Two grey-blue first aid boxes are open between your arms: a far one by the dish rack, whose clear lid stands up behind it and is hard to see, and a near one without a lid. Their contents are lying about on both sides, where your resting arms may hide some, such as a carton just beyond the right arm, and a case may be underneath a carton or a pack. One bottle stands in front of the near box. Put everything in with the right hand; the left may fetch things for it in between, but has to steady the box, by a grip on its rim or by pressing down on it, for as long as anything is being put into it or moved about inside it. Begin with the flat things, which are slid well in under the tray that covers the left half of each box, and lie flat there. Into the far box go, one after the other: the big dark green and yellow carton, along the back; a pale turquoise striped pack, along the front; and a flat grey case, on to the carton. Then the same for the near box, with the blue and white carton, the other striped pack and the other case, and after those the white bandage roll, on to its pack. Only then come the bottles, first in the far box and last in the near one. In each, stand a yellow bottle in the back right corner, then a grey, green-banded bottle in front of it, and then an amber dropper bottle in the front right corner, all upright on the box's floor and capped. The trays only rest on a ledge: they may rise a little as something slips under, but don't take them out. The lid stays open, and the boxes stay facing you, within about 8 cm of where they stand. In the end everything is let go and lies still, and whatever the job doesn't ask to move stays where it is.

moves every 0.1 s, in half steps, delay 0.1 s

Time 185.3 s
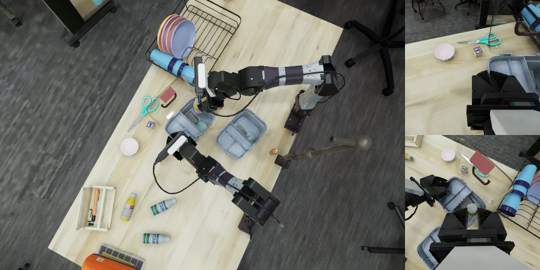C579 R488761334435575496496502600024 L458789307437552558568500573004

R486478512501504510490
R488480508501502510490
R491482508501502507490
R494486505
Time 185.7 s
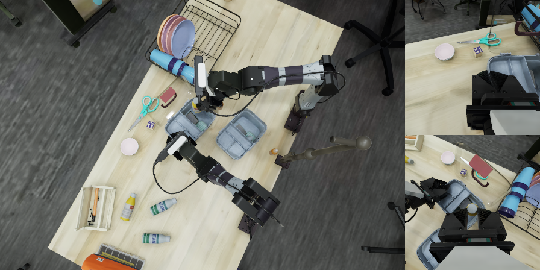C579 R487760334432574497497501600024 L458789307437552558568500573004

R498490504
R500490500
R500490500
R500492500
R500492500
R500492500
R500492500
R499492498
R499492498
R499492498
R499492498
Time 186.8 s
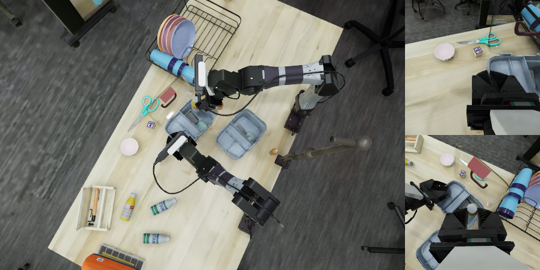C579 R486759335432573497497501600024 L458789307437552558568500573004

R502496499
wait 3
R496504501500498503490
R488508505501496507490
R488528510501498507490
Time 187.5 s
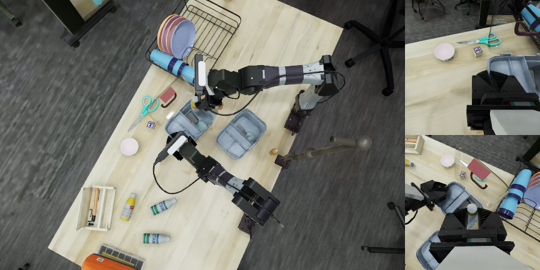C579 R486758335431572497497501600024 L458789307437552558568500573004

R490550513
R498570510
R499572508
R497566505
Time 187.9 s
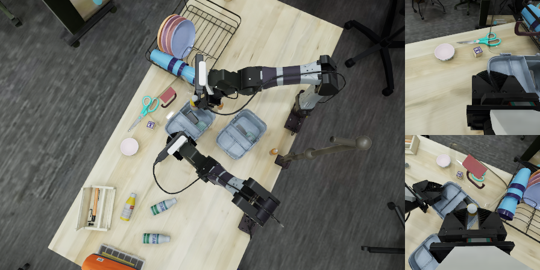C579 R485765338430571499499500600024 L458789307437552558568500573004

R492562507
R490560503
R490562503500496500490
R490564501
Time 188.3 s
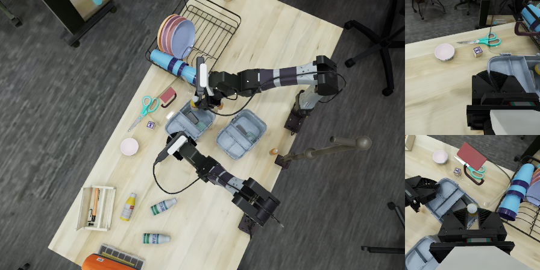C579 R485771340429570499499500600024 L458789307437552558568500573004

R490570501500496494490
R492574499499496493490
R493574501499496493490
R497568503501498492490
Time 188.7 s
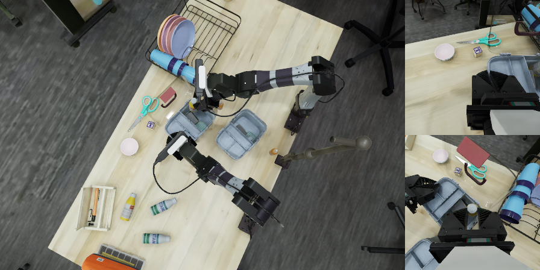C579 R484775339428570497498502600024 L458789307437552558568500573004

R501574502502498490490
R501572502502498490490
R501572502502498490490
R501572502502498490490
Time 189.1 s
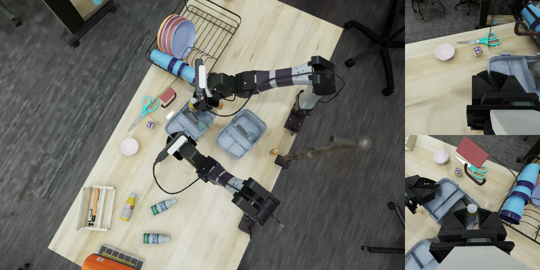C579 R483775339428569497497502600024 L458789307437552558568500573004

R501572502501498489490
R503572503501498489490
R501572502501498489490
R501572502501498489490
R504570502502498487490
R507572502502498487490
